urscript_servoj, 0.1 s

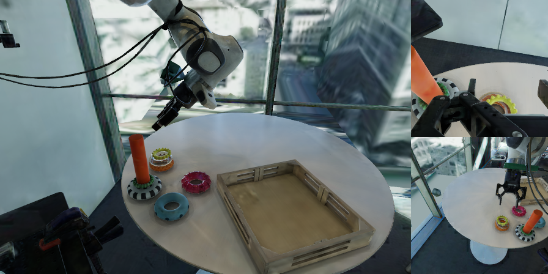R joints 5 36 3 -95 32 95 35, 512 216 177, -56 48 -68, 64 77 2, 75. Camera 206 -425 495, 55 69 -48, 78 -63 -1
servoj([0.0855, 0.6236, 0.0592, -1.6595, 0.5566, 1.6589, 0.6081])
rq_move(37)

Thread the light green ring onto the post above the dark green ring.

servoj([0.0942, 0.7629, 0.0571, -1.5488, 0.5398, 1.6760, 0.6054])
rq_move(23)
